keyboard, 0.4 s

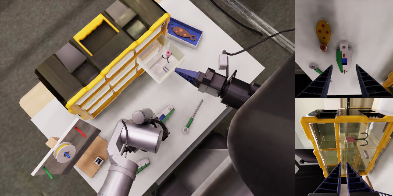R 99 820 254, -87 6 48, 6 100 -3, 13. L 41 972 107, 21 95 21, -70 0 71, 55. Camera 1016, 0 98 19, 100 0 0

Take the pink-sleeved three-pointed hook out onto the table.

R> z11
